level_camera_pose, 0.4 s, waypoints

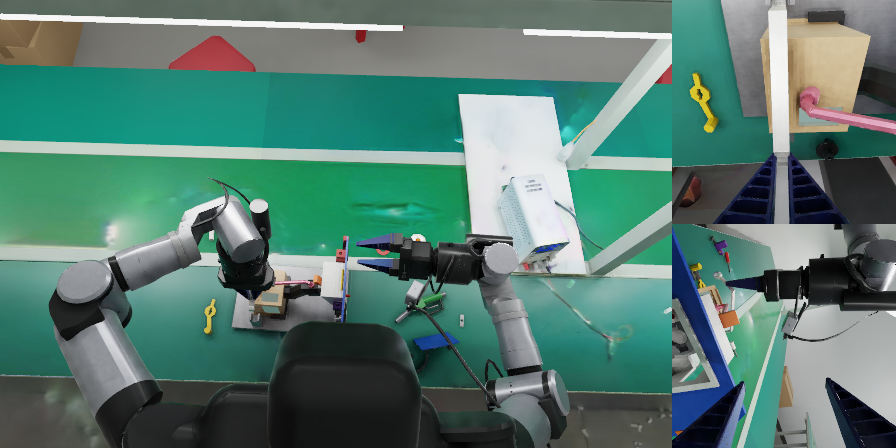R 67 962 363, -99 11 7, -9 -98 20, 69. L -183 1079 300, -1 99 -15, 100 0 -7, 11. Camera 1227, 1 91 41, 100 -1 0
R517740341401511507491402520069 L454770325499599485600500493011

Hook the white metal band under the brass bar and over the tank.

R517740341401511507491402520070 L454771324500600492600499493000
